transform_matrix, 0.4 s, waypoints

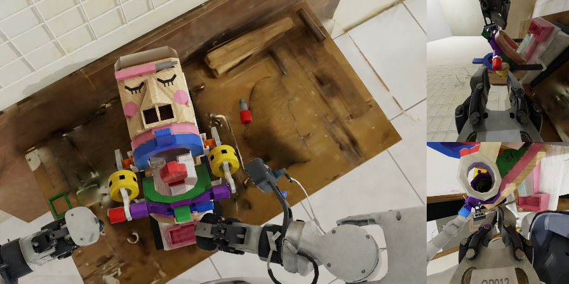R 276 -1 201, 42 83 -36, -14 -34 -93, 0. L 321 152 224, 17 -98 -3, -3 3 -100, 36. Camera 175 1 1114, 25 -6 -97, -25 -97 0
right matrix: 0.896 -0.136 0.424 0.276 -0.444 -0.337 0.830 -0.001 0.030 -0.932 -0.362 0.201; gripper: 0.000
left matrix: -0.985 -0.033 0.171 0.321 -0.172 0.028 -0.985 0.152 0.028 -0.999 -0.033 0.224; gripper: 0.036

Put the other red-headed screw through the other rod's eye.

right matrix: 0.899 -0.143 0.415 0.264 -0.438 -0.339 0.833 -0.012 0.022 -0.930 -0.367 0.203
left matrix: -0.985 -0.036 0.169 0.320 -0.170 0.028 -0.985 0.152 0.030 -0.999 -0.034 0.224
